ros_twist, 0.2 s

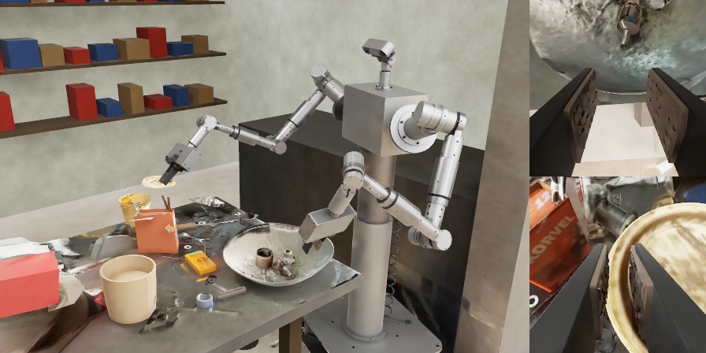R 767 -228 202, 70 24 -67, 27 -96 -6, 13. L 435 417 177, 14 -48 -86, -96 -26 -1, 32. Camera 1018 1616 884, -32 -88 -34, -94 34 0

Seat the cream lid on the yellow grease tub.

right_twist: {linear: {x: 0.008, y: -0.003, z: 0.017}, angular: {x: 0.00, y: 0.00, z: 0.00}}
right_gripper: {position: 0.000}
left_twist: {linear: {x: 0.000, y: 0.000, z: 0.000}, angular: {x: 0.00, y: 0.00, z: 0.00}}
left_gripper: {position: 0.032}
